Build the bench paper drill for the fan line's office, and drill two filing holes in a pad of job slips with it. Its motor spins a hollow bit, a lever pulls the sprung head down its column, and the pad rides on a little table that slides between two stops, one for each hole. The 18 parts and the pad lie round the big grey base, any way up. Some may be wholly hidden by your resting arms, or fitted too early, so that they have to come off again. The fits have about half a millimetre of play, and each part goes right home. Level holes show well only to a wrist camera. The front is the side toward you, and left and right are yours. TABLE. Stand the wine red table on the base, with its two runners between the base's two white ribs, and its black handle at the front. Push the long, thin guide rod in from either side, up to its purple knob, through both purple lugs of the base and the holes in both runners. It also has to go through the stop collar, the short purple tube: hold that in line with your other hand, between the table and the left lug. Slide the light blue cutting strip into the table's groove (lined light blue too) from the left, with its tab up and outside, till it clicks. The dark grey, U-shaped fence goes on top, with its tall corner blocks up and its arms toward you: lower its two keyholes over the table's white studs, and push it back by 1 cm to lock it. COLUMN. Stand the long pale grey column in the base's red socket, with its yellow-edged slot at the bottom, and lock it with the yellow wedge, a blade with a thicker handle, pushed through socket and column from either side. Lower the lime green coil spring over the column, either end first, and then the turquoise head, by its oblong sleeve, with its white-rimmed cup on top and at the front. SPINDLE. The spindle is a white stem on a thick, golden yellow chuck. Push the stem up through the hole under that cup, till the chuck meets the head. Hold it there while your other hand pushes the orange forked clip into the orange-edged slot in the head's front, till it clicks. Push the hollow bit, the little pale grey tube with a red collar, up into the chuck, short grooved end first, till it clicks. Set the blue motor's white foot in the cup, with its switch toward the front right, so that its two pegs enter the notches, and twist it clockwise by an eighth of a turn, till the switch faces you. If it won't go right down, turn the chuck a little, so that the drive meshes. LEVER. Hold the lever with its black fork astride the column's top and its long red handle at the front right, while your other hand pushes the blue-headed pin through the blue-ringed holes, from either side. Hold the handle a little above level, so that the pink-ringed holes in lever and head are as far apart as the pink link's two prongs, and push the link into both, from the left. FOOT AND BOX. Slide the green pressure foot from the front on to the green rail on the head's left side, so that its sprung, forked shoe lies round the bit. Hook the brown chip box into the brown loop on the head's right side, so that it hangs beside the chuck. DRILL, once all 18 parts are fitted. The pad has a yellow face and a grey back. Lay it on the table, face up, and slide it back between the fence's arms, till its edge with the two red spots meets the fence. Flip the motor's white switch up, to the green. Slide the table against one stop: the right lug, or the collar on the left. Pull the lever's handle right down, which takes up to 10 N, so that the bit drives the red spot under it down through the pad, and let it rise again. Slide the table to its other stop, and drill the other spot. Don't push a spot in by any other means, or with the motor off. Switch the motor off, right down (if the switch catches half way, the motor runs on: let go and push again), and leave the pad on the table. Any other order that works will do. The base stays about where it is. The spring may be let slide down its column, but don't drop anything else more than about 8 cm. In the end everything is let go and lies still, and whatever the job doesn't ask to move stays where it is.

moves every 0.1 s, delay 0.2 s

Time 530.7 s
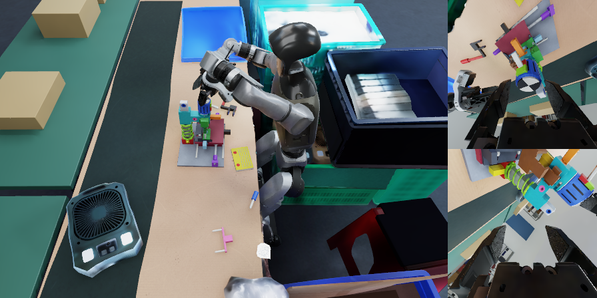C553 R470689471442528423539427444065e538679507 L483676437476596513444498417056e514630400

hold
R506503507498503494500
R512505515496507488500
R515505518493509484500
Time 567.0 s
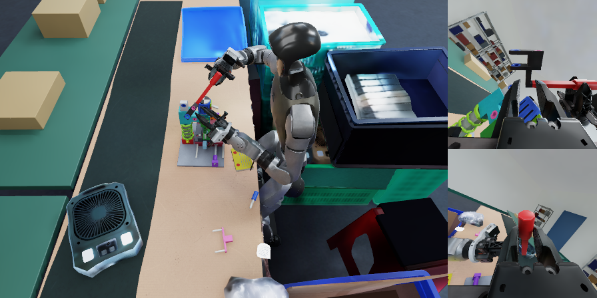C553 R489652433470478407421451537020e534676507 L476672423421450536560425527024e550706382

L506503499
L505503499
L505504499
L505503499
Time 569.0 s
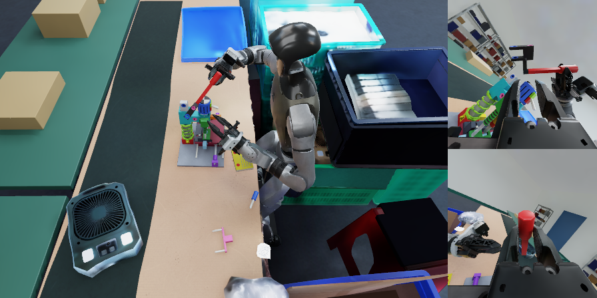C553 R489652433470478407421451537020e534676507 L487676418424453546563429532024e560701372

L511507490492504501500
L511505490492504501500
L507503492495503501500
L507503491494504501500
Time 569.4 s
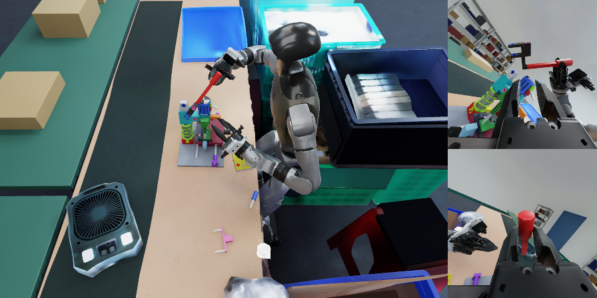C553 R489652433470478407421451537020e534676507 L491679416428457554566433535024e563697367

L508504490492504501500
L510507489490505501500
L507503491493504501500
L507504490492504501500
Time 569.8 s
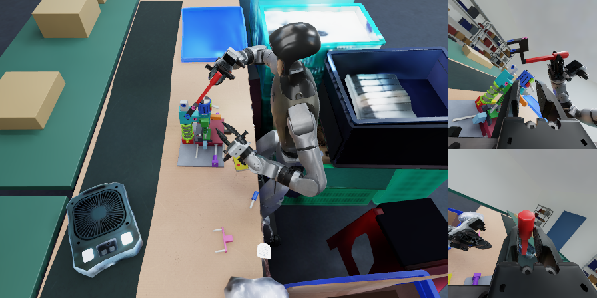C553 R489652433470478407421451537020e534676507 L494680414431461562569438537024e565692363

L507506488490505501500
L508507487488505502500
L507507487487506502500
L507507486487506502500
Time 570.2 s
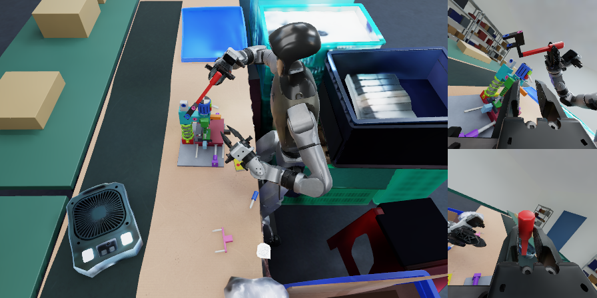C553 R489652433470478407421451537020e534676507 L498682411438469573574445539024e566685358

L505507487488505501500e503485494
L505507486488505502500e503485495
L506507486486506503500
L504507488486505503500
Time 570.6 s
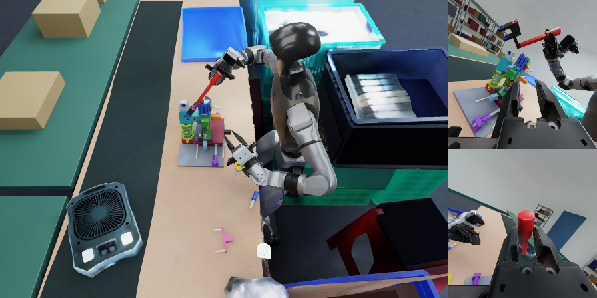C553 R489652433470478407421451537020e534676507 L502685408445478581578451540024e567678355

L504506488486505503500
L505507487485506503500
L503506488487504503500
L502505487486505504500
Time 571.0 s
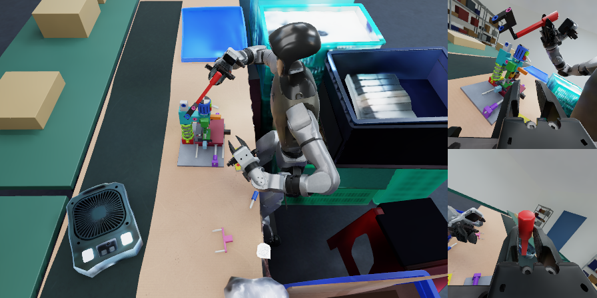C553 R489652433470478407421451537020e534676507 L506688405455493589583460539024e566672352

L503506486484506504500
L502505487487504503500
L501504487487504504505
L502505486484506505505
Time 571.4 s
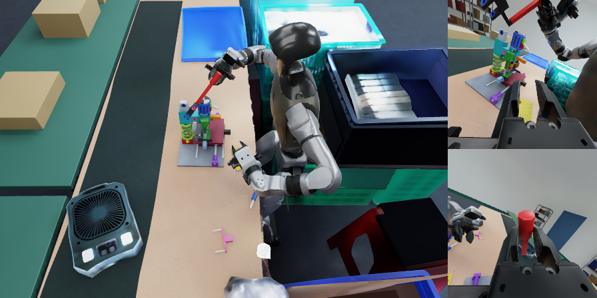C553 R489652433470478407421451537020e534676507 L508691402463507593587468537024e565666351

L500504488487505504500
L500504488487505505500e499493500
L501505486484506505500e499493500
L503509484480508504500
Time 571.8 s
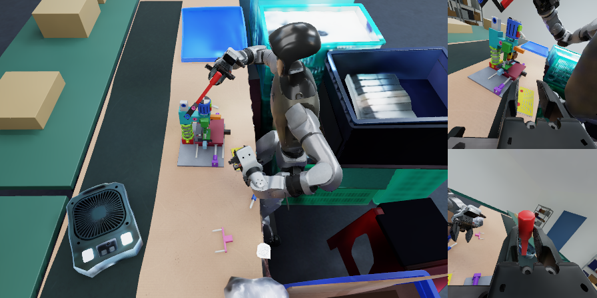C553 R489652433470478407421451537020e534676507 L511693400470519594591476534028e564661351

L502509484479509505500
L501508484479509506500
L501508483479509506500
L501508483480509505500
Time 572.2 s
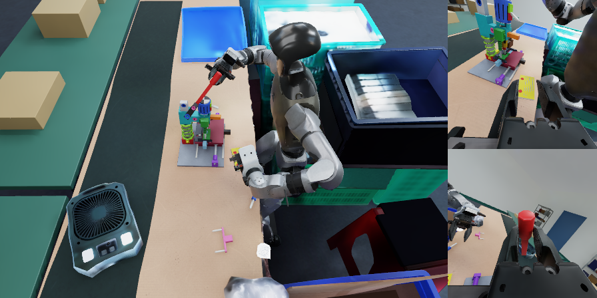C553 R489652433470478407421451537020e534676507 L514697396482539590596486526028e564658351

L501508484480509505500
L501508484480508505500
L501508484479509506500
L501507485479509506505
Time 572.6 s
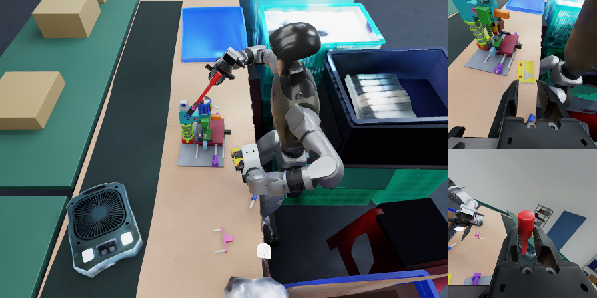C553 R489652433470478407421451537020e534676507 L517701392491559580599495514028e564656351

L500508485480509505505
L500508485480508505500
L501509484480508505500
L501509485480509506500
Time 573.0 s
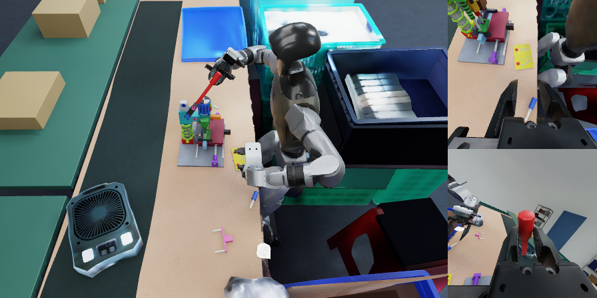C553 R489652433470478407421451537020e534676507 L520705388499576565600501501033e564655351

L500509485480509505500
L500510485480509505500
L500510485480508505500
L498506489487505504500
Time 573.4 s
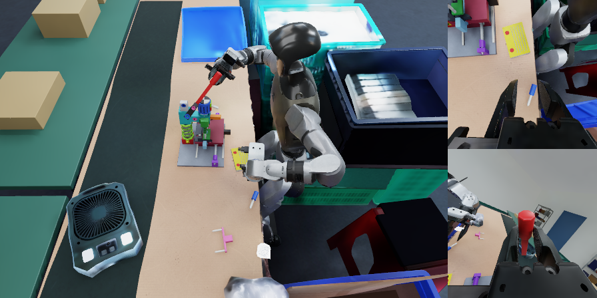C553 R489652433470478407421451537020e534676507 L522709384503589545599504487033e564654351

L498506489488504504500
L498507489488505504500
L498508490487505504500
L497508490488504504500
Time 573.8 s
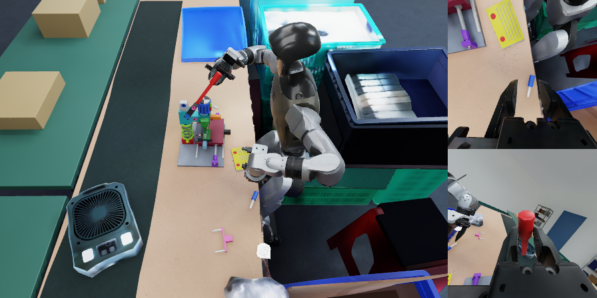C553 R489652433470478407421451537020e534676507 L524712381504595530597503477033e563653351

L498508491490503503500
L498508491491502503500
L498507492491502503500
L498505492493501503500
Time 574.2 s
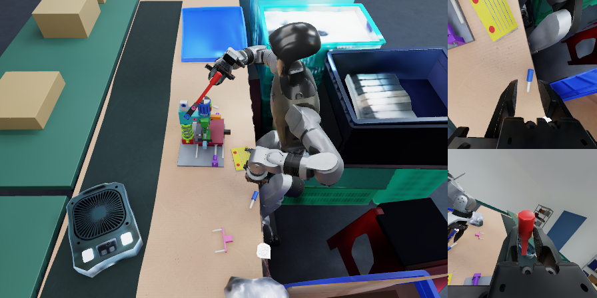C553 R489652433470478407421451537020e534676507 L525715379503598517595503469033e562653351

L497505493494501502500
L497505494496500502500
L498506495496500501500
L498505495497499502500
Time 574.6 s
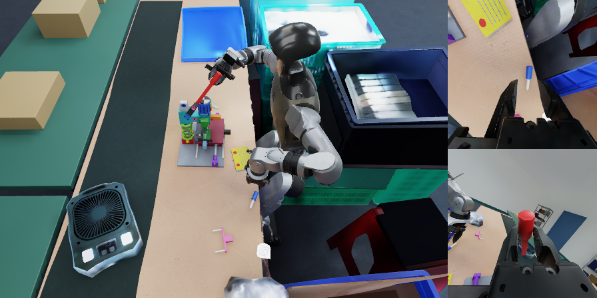C553 R489652433470478407421451537020e534676507 L525717378502599510594502465033e561652351

L497505495496499501500
L497505494497499502500
L497505494496500501500
L498505494497499502500
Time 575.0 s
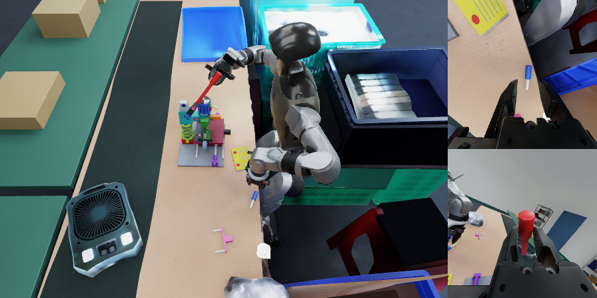C553 R489652433470478407421451537020e534676507 L526719377501600506593501463033e560651351

L498505495497500502500
L498505495497499502500
L497505495496500501500
L497505495496499501500
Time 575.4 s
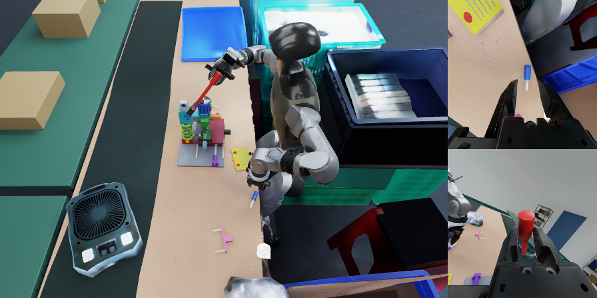C553 R489652433470478407421451537020e534676507 L526721377500600504592501461033e558651351

L498504495497499501500
L498502495
L497501496
L496500497
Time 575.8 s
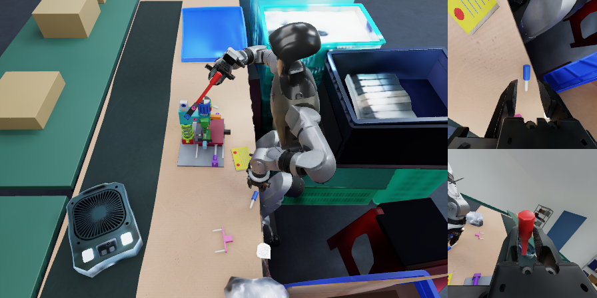C553 R489652433470478407421451537020e534676507 L526722376501600501592500460033e556650352

L497500497
L497500497
L497500497
L497500497
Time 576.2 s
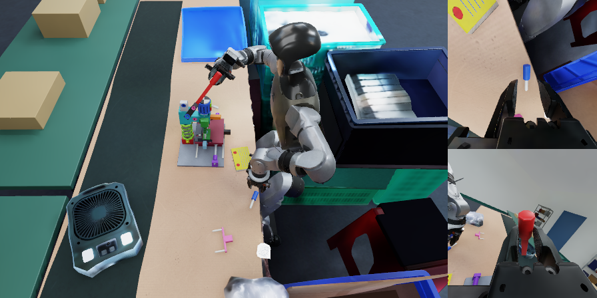C553 R489652433470478407421451537020e534676507 L526723376500600500592500460033e556650352

L498500498
hold
hold
hold
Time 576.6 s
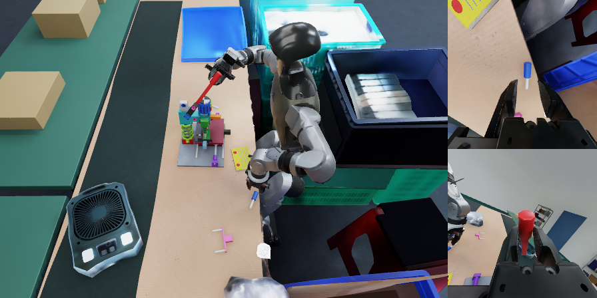C553 R489652433470478407421451537020e534676507 L525723375499600500592500461033e556650352

L500506500
L500512500
L502516500
L502513499
L501513499500498500500
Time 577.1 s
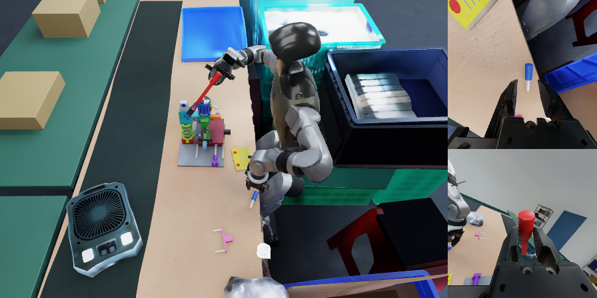C553 R489652433470478407421451537020e534676507 L525726376499600500592501460033e553650352

L501513499
L502510499
L501509499
L501510499
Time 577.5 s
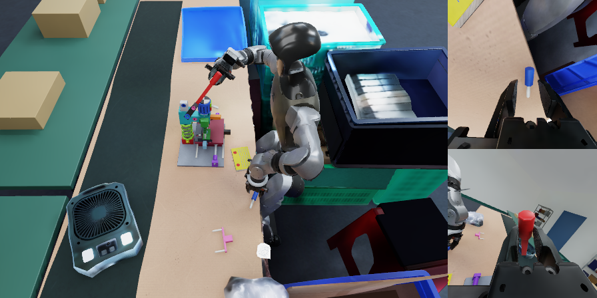C553 R489652433470478407421451537020e534676507 L525730376499600500592501461033e547649353

L502511499
L501506499
L501502499
hold
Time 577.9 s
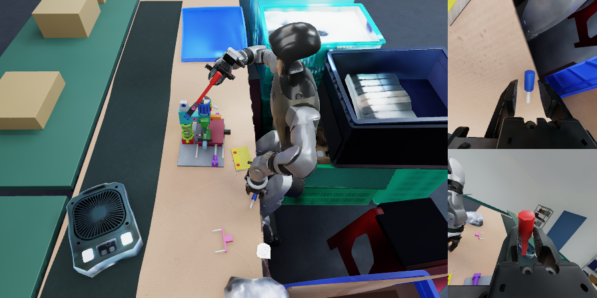C553 R489652433470478407421451537020e534676507 L525733376499600500592501461033e544649354

hold
L501501500500500500467
L501501500500500500467
L501500500500500500481
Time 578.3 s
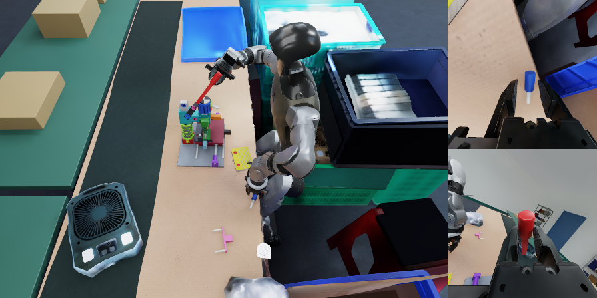C553 R489652433470478407421451537020e534676507 L525733376499600500592501461019e543649354

L501500499500500499486
L501500500500500499486
L500500500500500500486
L500494499
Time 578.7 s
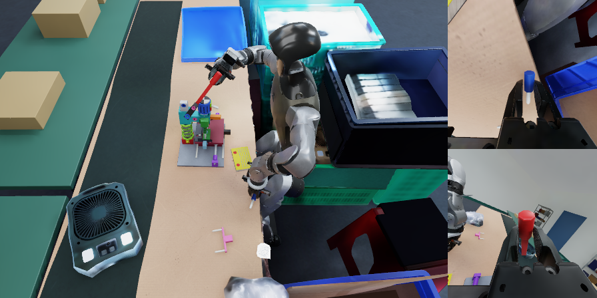C553 R489652433470478407421451537020e534676507 L525733376499600500592501462015e544649354

L500488500
L500487501
L501487502
L501485502500503499490
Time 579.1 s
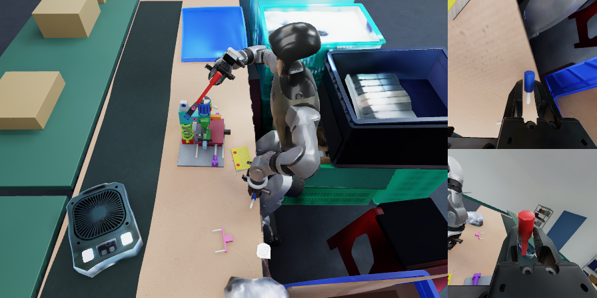C553 R489652433470478407421451537020e534676507 L525730375498600499593501464015e548649353

L499486502500503500490
L498491502500503501490
L498496502
L497498502
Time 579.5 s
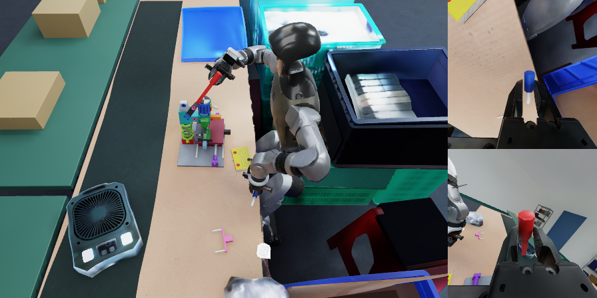C553 R489652433470478407421451537020e534676507 L526726375500600500593500465015e553650352

L498499501
L498499501
L498499501
L498499501
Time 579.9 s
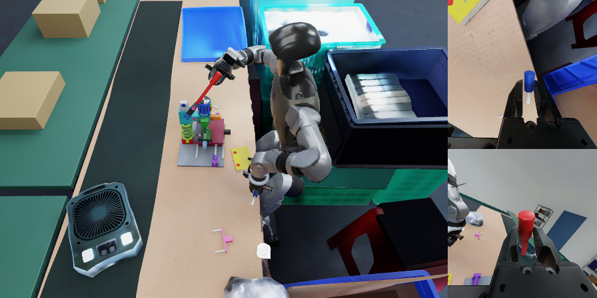C553 R489652433470478407421451537020e534676507 L526726375499600500593501463015e553650352

hold
hold
hold
hold
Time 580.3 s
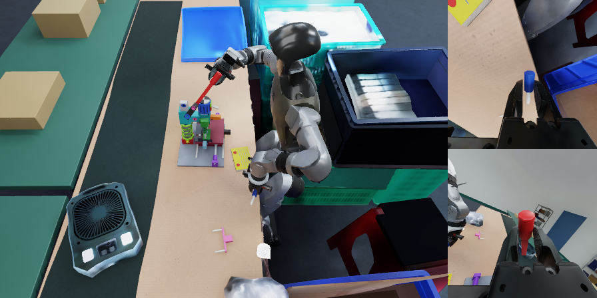C553 R489652433470478407421451537020e534676507 L525726375498600500593502463015e555650352

L502498495
L504495490
L505494485
L504494485
L504494486
L505494486
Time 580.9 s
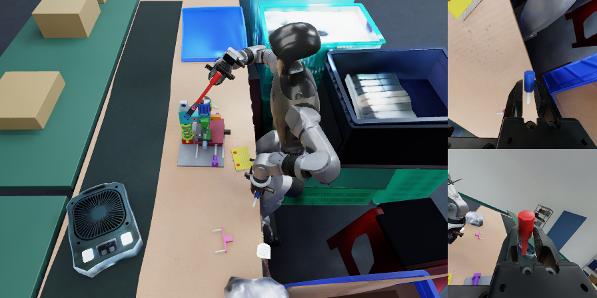C553 R489652433470478407421451537020e534676507 L527724372498600501593502463015e561652351

L505494485
L505494486
L504494485
L504493485500500500490
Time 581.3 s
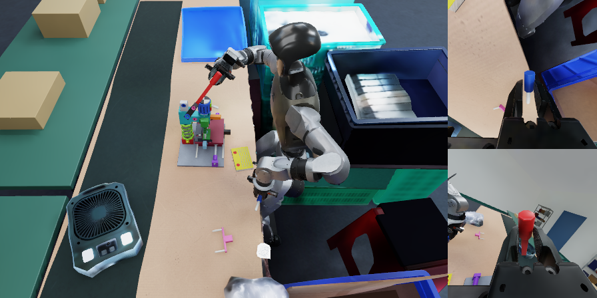C553 R489652433470478407421451537020e534676507 L529722367498600500593502463015e568653352

L504493484
L505493484501499501490
L505492484
L504493487
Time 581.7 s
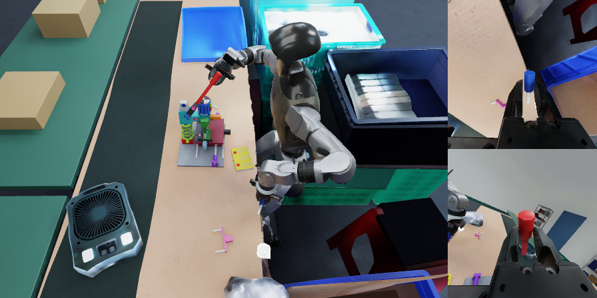C553 R489652433470478407421451537020e534676507 L530720363498600500592502462015e572654353

L503493487
L504494487
L504493485502498501490
L504493485503498501490
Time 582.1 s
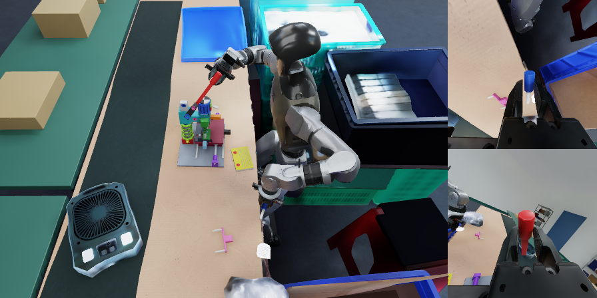C553 R489652433470478407421451537020e534676507 L532717357497600500592503461015e575654354

L504493485503498501490
L504493487
L503494486503498501490
L502495485504499502490
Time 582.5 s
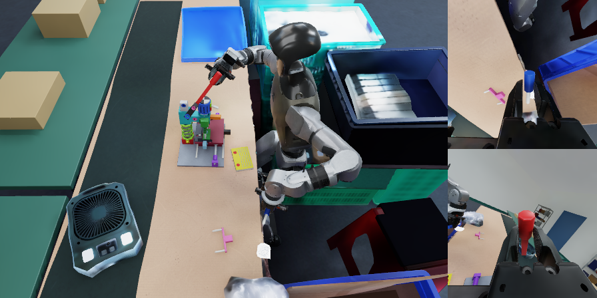C553 R489652433470478407421451537020e534676507 L533715352497600502592504462015e576654354

L501495484504499502490
L500495484504499503490
L499496489504499502490
L495502495507502503490
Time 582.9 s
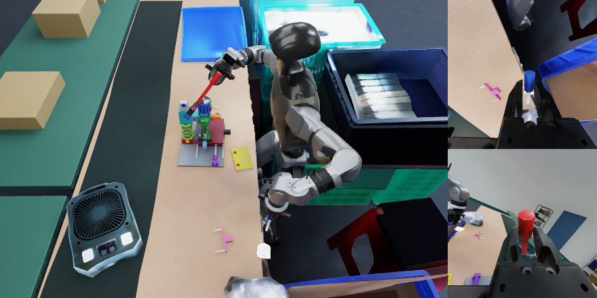C553 R489652433470478407421451537020e534676507 L535714346496600504592505462015e575654354

L491507499510506503490
L493508499510505502490
L497509502507505500490
L497510506504506500490
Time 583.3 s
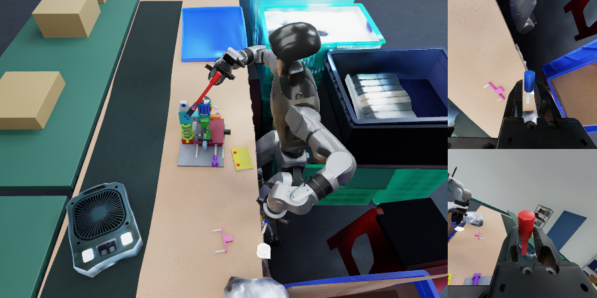C553 R489652433470478407421451537020e534676507 L531715345493599513589512456015e571655352

L493510510503507500490
L493510510503507499490
L494509509503506499490
L494509508502507500490
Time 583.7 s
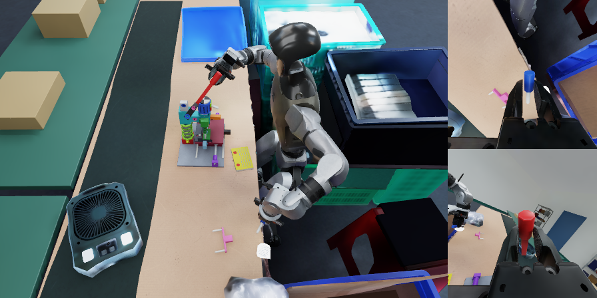C553 R489652433470478407421451537020e534676507 L529719348495598518584514448015e565655351

L493508508501507500490
L492508509499508499490
L491508510499508499490
L493507508500505500490
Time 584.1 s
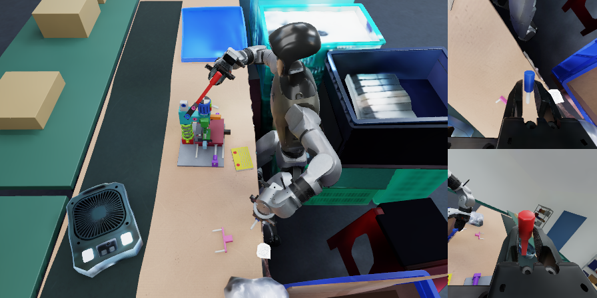C553 R489652433470478407421451537020e534676507 L526721351497598519578514440015e560654351

L493506507499505500490
L491507507498506500490
L490505506497505500490
L490505505497504501490
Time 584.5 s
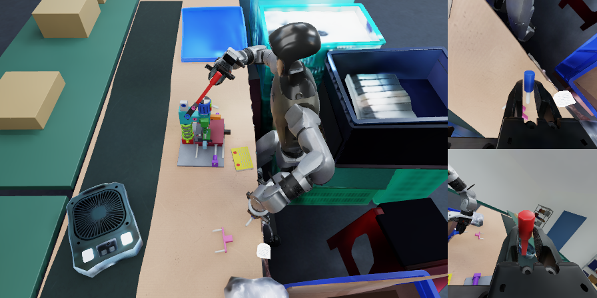C553 R489652433470478407421451537020e534676507 L523723355499598519572514432015e554651352

L489505507497504501490
L490503505497504501490
L489503506497503501490
L487502507496502502490
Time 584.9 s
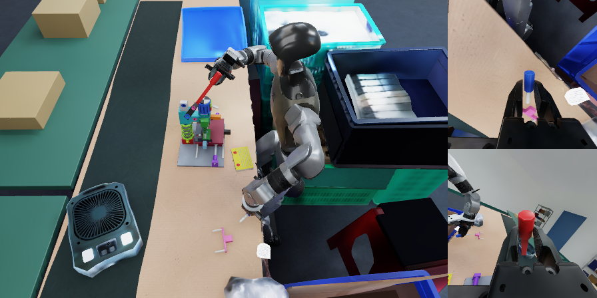C553 R489652433470478407421451537020e534676507 L520725357501599514566510425015e547647354

L485502509496503501490
L483501510496503502490
L486501508497502502490e492502503
L486500509498500503490e497504500
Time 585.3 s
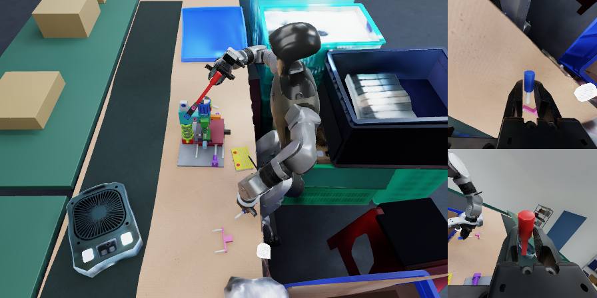C553 R489652433470478407421451537020e534676507 L516726360502600508561505421015e543646356

L484498511498500503490
L481497513498501503490
L483498513498501502490
L485499512498500501490
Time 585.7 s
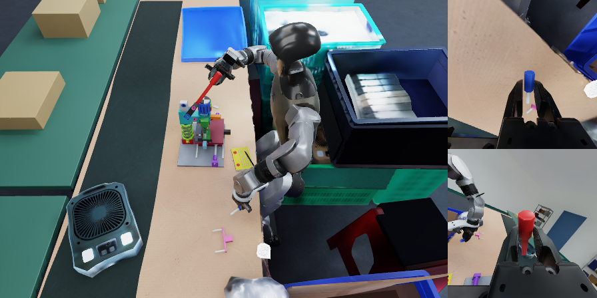C553 R489652433470478407421451537020e534676507 L512726364501600505558504419015e540646357

L485499512498499502490e495506501
L485498512498499502490
L483496514499500503490
L483496514499499503490
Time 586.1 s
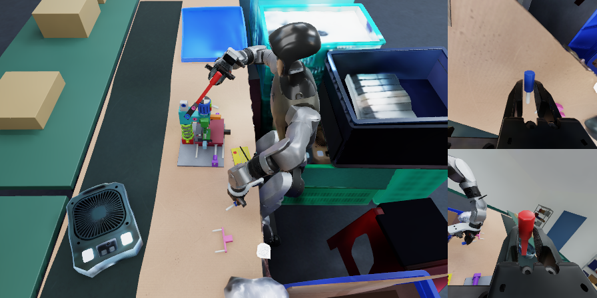C553 R489652433470478407421451537020e534676507 L510727368502600502556500417015e536648358

L483495516500499504490
L481494517500499504490
L481494517500500504490
L480491515501500507490
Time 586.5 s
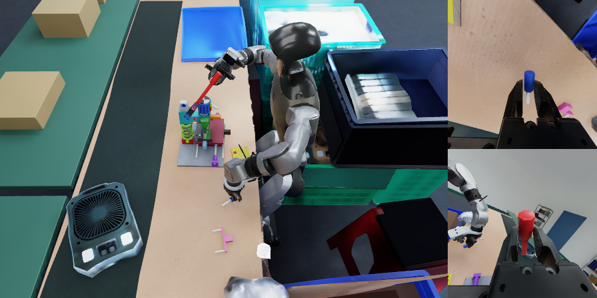C553 R489652433470478407421451537020e534676507 L508728373504600500556498417015e536652358

L476487510501500509490
L485490505500499506490
L493496501
L495497501
